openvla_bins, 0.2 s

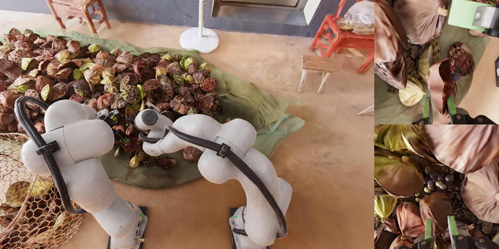R -282 7 1154, -37 10 92, 81 52 27, 24. L -342 92 1117, 66 53 53, 71 -21 -67, 23. Camera 1153, -1 -54 -84

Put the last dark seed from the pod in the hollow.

130 140 110 107 122 135 70 128 128 128 128 128 128 0
